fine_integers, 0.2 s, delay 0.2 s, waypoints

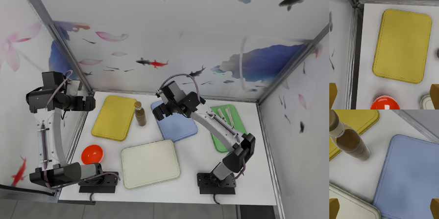R 300 -34 255, 43 35 -84, 62 -78 -1, 94. L 276 354 320, 49 2 -87, 0 -100 -2, 94. Camera -136 -27 979, 51 0 -86, 1 -100 1
29964,-3439,25514,-26792,-9348,-7979,9400,27567,35357,31964,-30191,137,-7937,9400

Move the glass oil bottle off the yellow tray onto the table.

31248,7175,25314,-24759,-11715,-8351,9400,27568,35357,31965,-30191,137,-7938,9400
